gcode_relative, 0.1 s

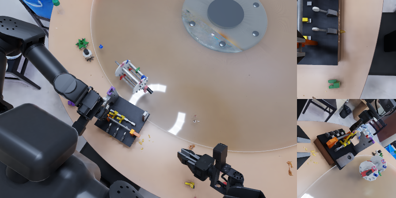R 244 -333 239, 4 85 -53, 81 -34 -48, 17. L 210 68 144, 0 -3 -100, 0 100 -3, 17. Camera 162 -221 1010, 26 16 -95, 52 -85 0

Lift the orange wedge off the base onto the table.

T1 G91 G1 X0.0 Y0.0 Z0.0 A0.0 B0.0 C0.0 S17.7
T2 G91 G1 X0.0 Y0.2 Z1.2 A0.0 B0.0 C0.0 S0.0
